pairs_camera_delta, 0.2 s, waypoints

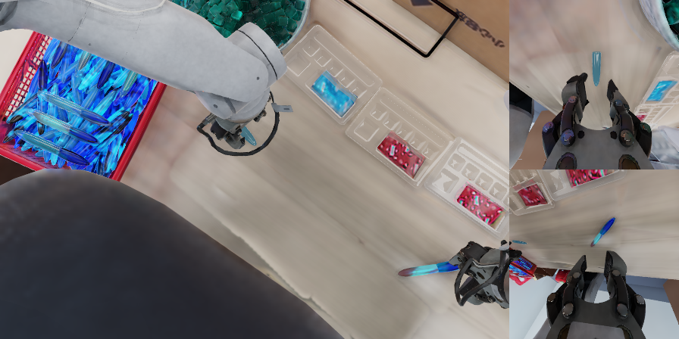R 298 142 855, -19 3 98, 63 77 10, 33. L -18 -73 955, 0 18 98, 75 -65 11, 33. Camera 972, 0 -17 -98

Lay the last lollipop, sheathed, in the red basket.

R: position x=+0 y=+0 z=+0 grip=+1 | L: position x=-3 y=+2 z=+21 rotation rx=+0.0 ry=+0.0 rz=-0.2 grip=+1
